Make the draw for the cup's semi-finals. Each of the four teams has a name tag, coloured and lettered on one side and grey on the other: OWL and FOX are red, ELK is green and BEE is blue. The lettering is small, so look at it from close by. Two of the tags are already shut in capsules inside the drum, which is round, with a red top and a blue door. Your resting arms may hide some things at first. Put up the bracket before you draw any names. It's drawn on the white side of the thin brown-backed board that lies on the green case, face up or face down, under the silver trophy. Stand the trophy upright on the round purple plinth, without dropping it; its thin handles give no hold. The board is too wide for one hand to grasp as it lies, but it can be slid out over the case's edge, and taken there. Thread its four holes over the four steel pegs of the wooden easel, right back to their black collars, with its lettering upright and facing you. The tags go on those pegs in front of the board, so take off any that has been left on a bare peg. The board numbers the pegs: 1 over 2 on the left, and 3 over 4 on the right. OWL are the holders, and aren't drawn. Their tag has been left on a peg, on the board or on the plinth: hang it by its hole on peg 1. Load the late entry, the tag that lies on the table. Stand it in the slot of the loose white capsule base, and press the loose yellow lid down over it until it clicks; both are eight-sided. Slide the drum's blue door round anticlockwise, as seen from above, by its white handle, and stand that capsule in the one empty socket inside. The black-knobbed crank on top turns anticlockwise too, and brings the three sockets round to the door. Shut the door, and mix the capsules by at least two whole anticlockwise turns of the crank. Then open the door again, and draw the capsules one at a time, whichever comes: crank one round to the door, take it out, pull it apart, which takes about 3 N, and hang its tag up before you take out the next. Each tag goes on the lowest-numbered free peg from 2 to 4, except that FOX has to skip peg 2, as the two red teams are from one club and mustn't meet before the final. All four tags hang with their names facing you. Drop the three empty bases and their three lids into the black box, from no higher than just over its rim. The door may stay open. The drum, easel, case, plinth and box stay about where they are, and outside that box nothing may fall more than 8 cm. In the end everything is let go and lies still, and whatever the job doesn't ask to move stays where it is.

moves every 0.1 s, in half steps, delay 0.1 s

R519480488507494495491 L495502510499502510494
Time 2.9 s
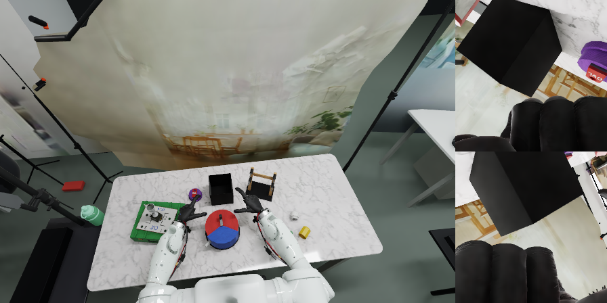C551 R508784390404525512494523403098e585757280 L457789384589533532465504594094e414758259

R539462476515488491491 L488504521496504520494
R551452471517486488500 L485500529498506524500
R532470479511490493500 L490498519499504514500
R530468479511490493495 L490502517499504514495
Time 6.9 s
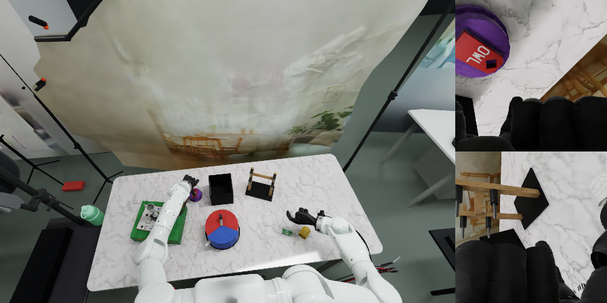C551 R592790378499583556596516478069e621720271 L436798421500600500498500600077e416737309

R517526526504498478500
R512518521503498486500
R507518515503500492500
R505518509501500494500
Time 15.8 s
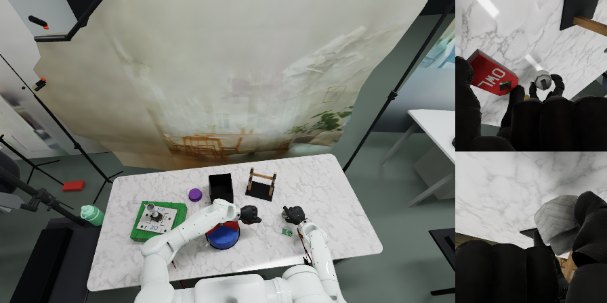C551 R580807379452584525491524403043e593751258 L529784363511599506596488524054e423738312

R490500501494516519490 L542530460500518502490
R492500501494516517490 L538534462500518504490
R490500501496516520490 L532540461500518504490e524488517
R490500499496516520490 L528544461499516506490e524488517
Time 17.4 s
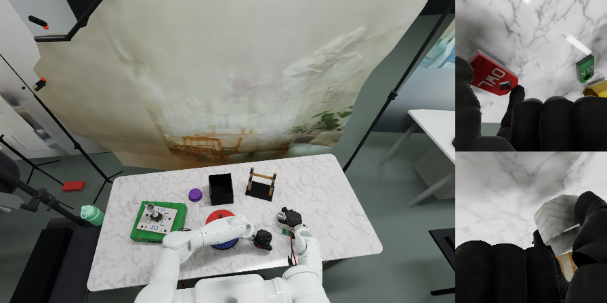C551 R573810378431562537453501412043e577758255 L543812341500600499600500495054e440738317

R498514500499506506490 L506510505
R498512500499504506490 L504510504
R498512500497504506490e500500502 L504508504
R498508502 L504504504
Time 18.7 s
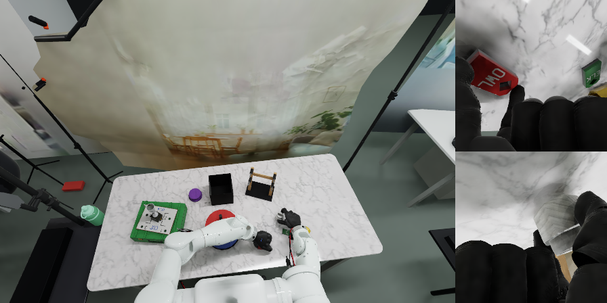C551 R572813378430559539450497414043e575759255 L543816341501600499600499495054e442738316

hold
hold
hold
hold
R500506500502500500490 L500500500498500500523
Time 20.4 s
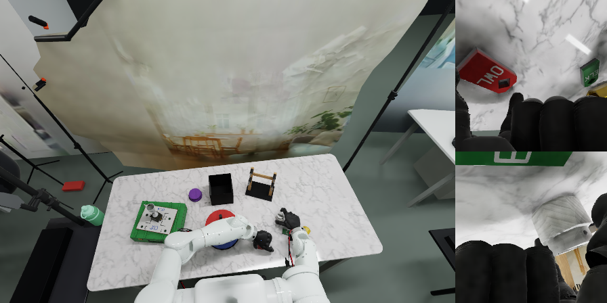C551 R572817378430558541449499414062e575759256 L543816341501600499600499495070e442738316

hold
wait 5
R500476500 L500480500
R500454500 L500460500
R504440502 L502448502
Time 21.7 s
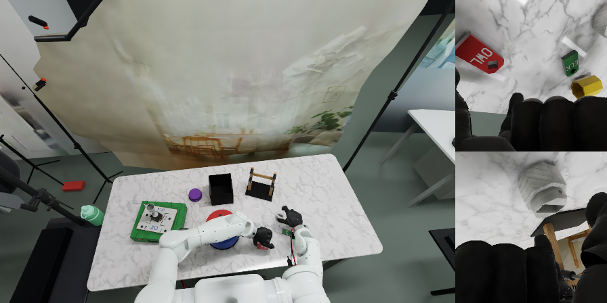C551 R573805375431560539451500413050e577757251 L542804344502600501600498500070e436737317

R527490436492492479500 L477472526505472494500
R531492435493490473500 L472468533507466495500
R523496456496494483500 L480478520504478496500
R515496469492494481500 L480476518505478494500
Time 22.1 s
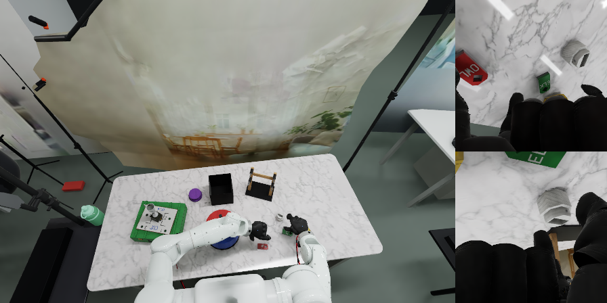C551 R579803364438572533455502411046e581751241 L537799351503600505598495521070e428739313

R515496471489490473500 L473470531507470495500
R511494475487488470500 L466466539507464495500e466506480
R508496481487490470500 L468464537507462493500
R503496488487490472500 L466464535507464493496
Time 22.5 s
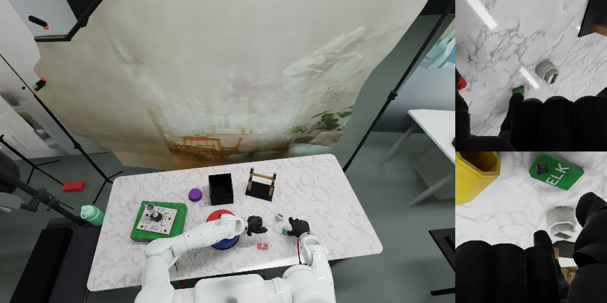C551 R582803358453586521462503407045e585748239 L530792359505599513589490545070e422741309

R499500490485490472500 L464464533505464494500
R499510494488492479500 L461462530503464494500
R496516498493494485500 L459460526503464494500
R500514498497498492500 L454460521501466494500
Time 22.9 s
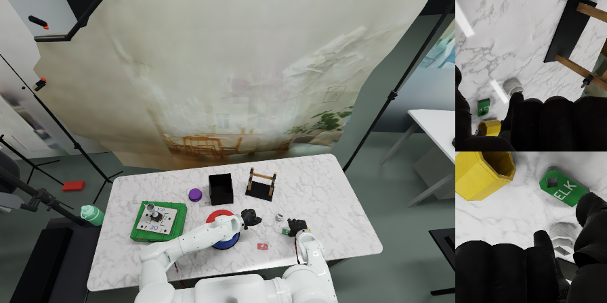C551 R582804356466593512468500405045e589747240 L523786365505598517576485564069e419742306

R498506500 L452460517499468494500
L444458514497468494500
L443456510495468493500
L465472504496480496500
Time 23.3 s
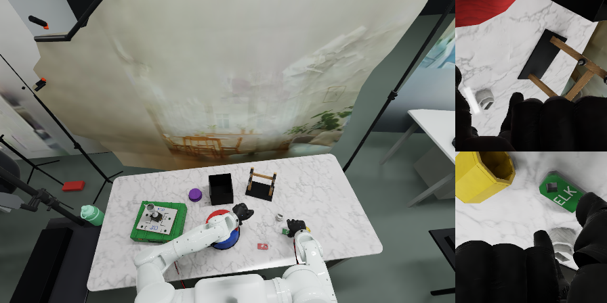C551 R582806356468594511468500405045e589747240 L511776370505599516555484582069e414743302

L466474498496484496500
L450470495492478495500
L454470499494480495500
L456470495492484495500
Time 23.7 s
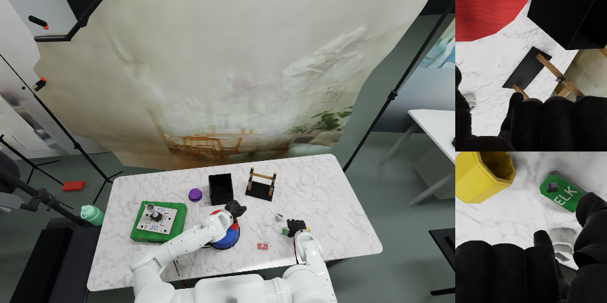C551 R582806356468594511468500405045e589747240 L504772370506599513545485588069e411742300

L445468488488482495500
L445464490490482495500
L445466488490484495500
L441466484488484495500
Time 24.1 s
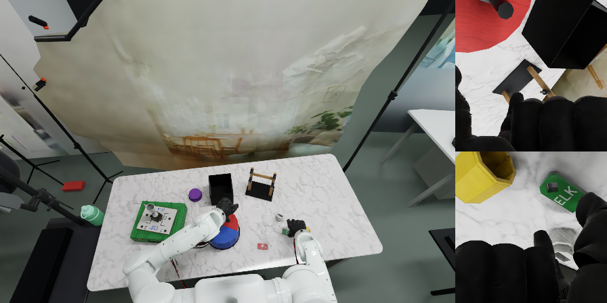C551 R582806356468594511468500405045e589747241 L492765367508599506532492594069e405740297

L433464483486484495500
L461478490492492497500
L456480495494492499500e482496482
L445478488490490497500e474492475
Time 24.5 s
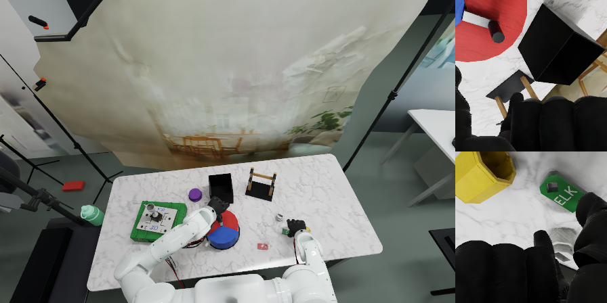C551 R582806356468594511468500405045e589747241 L483760365511599500525498597069e400738294

L431472491492488497500
L428476493492490499500
L428478495494490499500
L428480497494490499500
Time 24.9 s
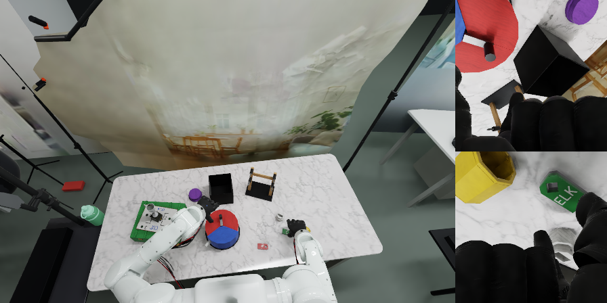C551 R582806356468594511468500405045e589747241 L469755363513599494517504598069e392733288

L428484499496494500500
L425486502498496502500
L425488502498494502500
L425490506
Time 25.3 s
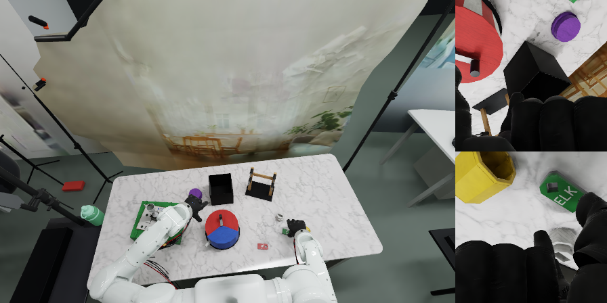C551 R582806356468594511468500405045e589747241 L457752363514599492514506599069e386728282

L425494508498498504500
L423496508
L425496510500498504500
L422500512502500504500
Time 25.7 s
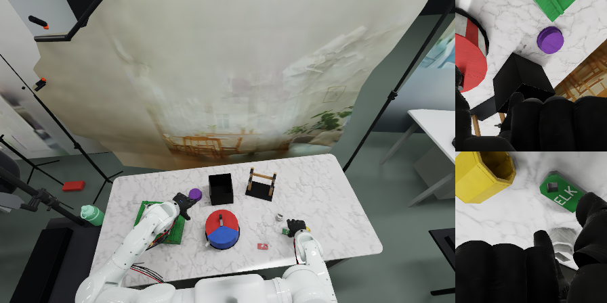C551 R582806356468594511468500405045e589747241 L442751365512599491514507599069e380721275

L422502512502502504500
L451504507
L451504509502500504500
L442504512504504504500
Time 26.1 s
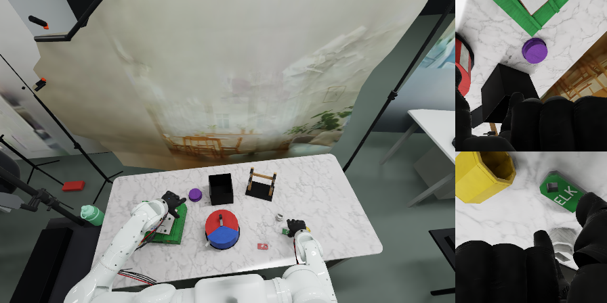C551 R582806356468594511468500405045e589747241 L430750367510599493515506599069e377714269

L422506516503502506500
L449506509
L449506507502500504500
L440504512502504504500
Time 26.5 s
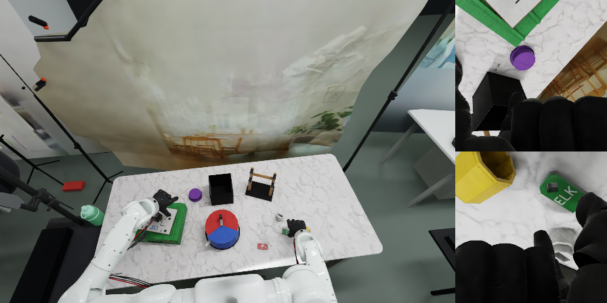C551 R582806356468594511468500405045e589747241 L419751370507600495517503598069e375710266

L422506516501504506500e497490490
L449504511
L451504509502500504500
L447504511504502504500
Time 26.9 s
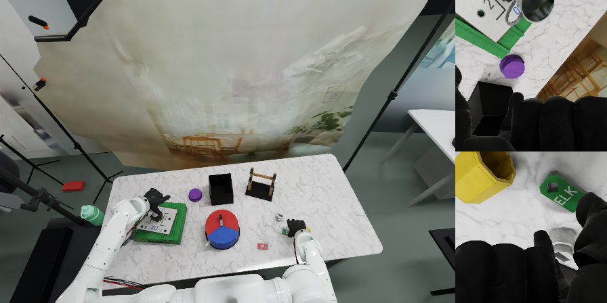C551 R582806356468594511468500405045e589747241 L407751372504600497520502598069e375708264

L440504512504502504500
L451504509
L469504505
L477504506502500502500
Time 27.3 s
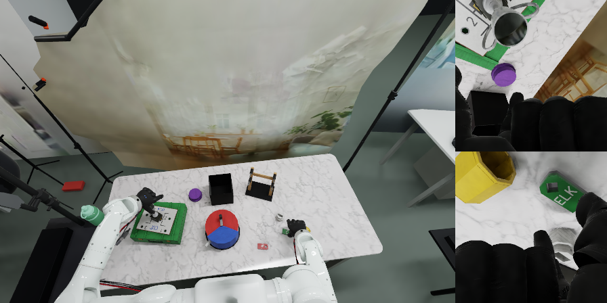C551 R582806356468594511468500405045e589747241 L398752374502600498520501598069e375708264

L481506504
L479510504500502502500
L484510502
L488508503
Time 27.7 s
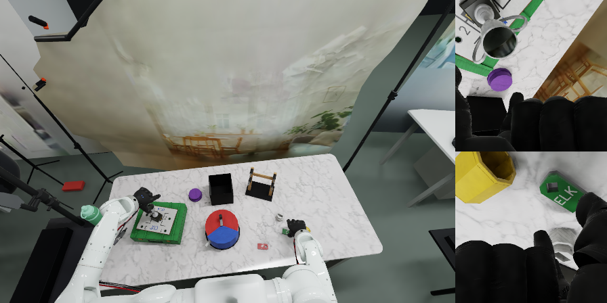C551 R582806356468594511468500405045e589747241 L394753375500600499521501598069e375708264

L488508503
L488508503500502500500
L490508503
L494504501
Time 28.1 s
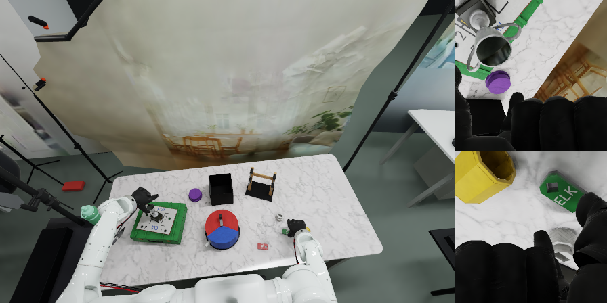C551 R582806356468594511468500405045e589747241 L391754376500600499522501598069e375709264

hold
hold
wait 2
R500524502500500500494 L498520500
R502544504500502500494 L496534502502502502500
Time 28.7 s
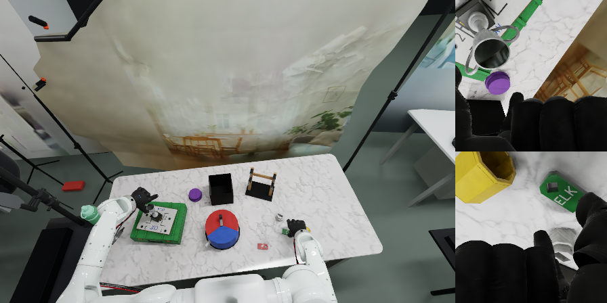C551 R582807357468594511468501405044e589747241 L390755376500600500522500597069e375710265

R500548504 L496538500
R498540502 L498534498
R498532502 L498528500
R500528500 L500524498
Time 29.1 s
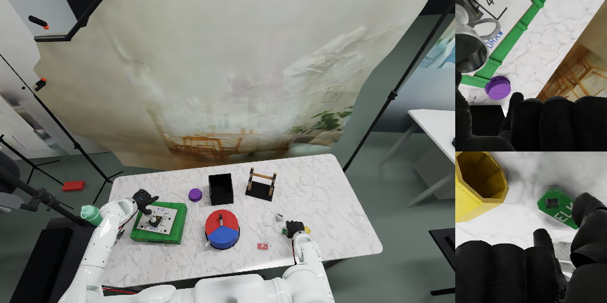C551 R582815357468594511467500406041e588749243 L390761377499600500523500597068e375711265

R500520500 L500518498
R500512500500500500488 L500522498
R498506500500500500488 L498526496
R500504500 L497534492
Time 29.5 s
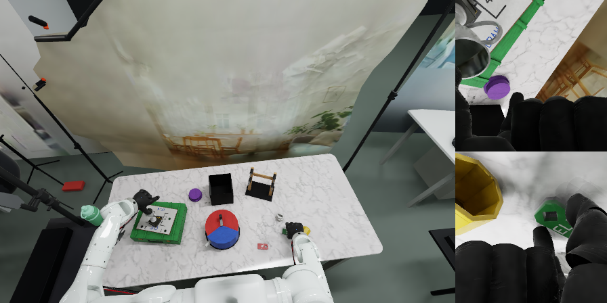C551 R582818357468594511467500406031e587749243 L390761378500600503523498597068e376712265

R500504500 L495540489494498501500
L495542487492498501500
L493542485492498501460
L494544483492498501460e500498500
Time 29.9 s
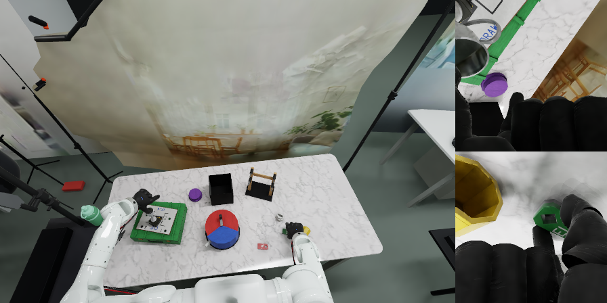C551 R582818357469594511467500406028e587749243 L391761379501600504523495597064e376712265

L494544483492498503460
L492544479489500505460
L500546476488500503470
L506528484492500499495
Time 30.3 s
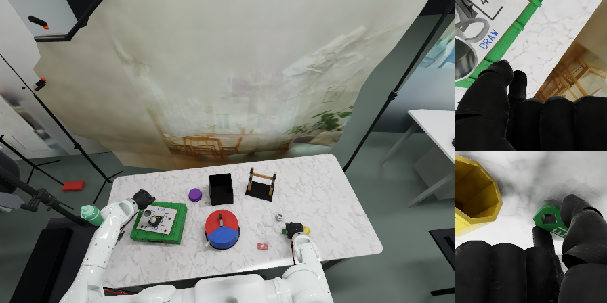C551 R582818357468594511467500406028e587749243 L390767376500600500523500597000e376712265

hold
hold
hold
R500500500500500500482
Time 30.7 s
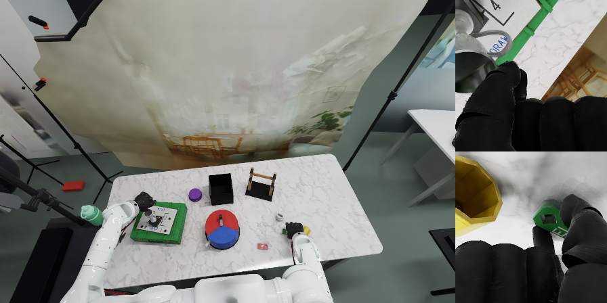C551 R582818357468594511467500406028e587749243 L390767376500600500523500597000e376712265

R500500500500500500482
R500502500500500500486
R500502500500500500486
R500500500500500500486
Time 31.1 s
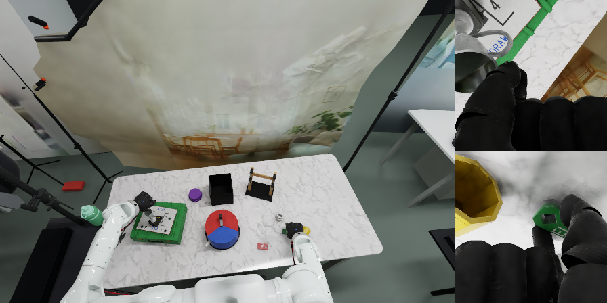C551 R582818357468594512467501406027e587749243 L390766376500600500522500597000e376712265

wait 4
R500476500 L500482500
R500450500 L500464500
R495448510501490488490 L500452502
R492460515503480474490 L500450502
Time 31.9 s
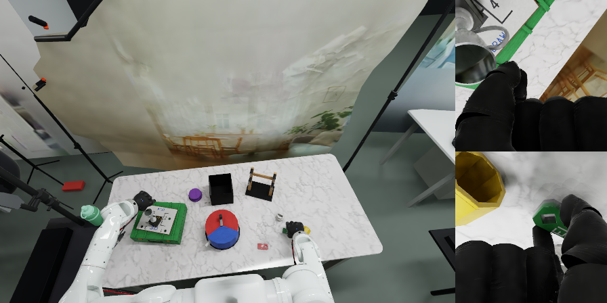C551 R582813357470595511468500405027e588749243 L390762376500600500522500597000e375711264

R484470518503476470490 L501464490500502500525
R482468520505476470490 L502474478500502500525
R482468520505476470490 L503484470500502502540
R482470518505474470490 L503488468500502502529
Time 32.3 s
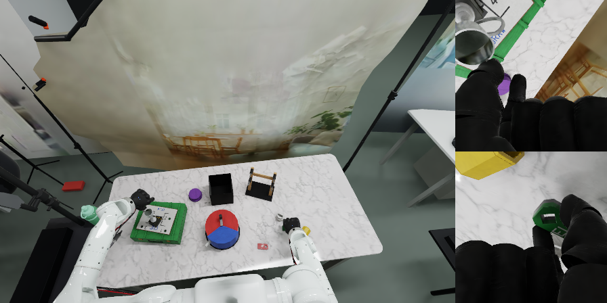C551 R580807360492599509486508401027e594746246 L390755373500600501523499597032e374703261

R482472520505474470490 L503498472498502500531
R484472518503476468490 L500506476498502500519
R484474518503476468490 L499508486498500500509
R484474518505476470490 L499508492
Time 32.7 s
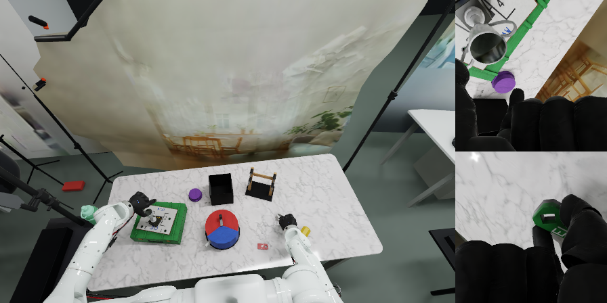C551 R578802364513598512505511401027e599744251 L390754369500600501524499597061e373694258

R486478519505476470490 L502506496
R488478519503474470490 L504504498
R488480517503474470490 L502504498
R490480517505476470490 L500504498
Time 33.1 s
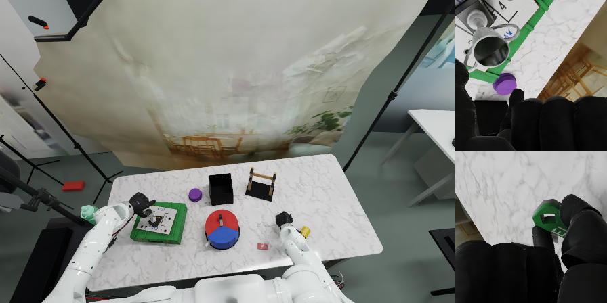C551 R576798367531593518525511404027e603742256 L390754369500600500524500597062e373693258

R488484515505476470490
R490486517505476470490
R490488517505474470490
R492488515505474470490
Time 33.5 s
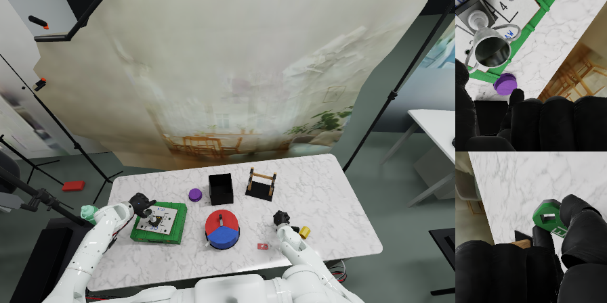C551 R574795370546584528543507410027e607740260 L390755369500600500524500597062e373693258

R495490514505476470490
R492492515505476470490
R490496515505474470490
R493496513505474472490
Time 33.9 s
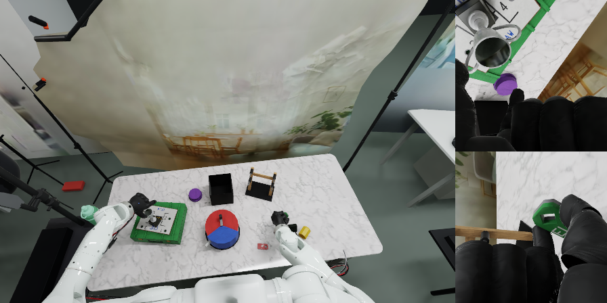C551 R573793373557571541558500419027e611737265 L390755369500600500524500597062e373693258

R493498511505474472490
R495496514507474471490
R493500513507474471490
R493502511505474472490
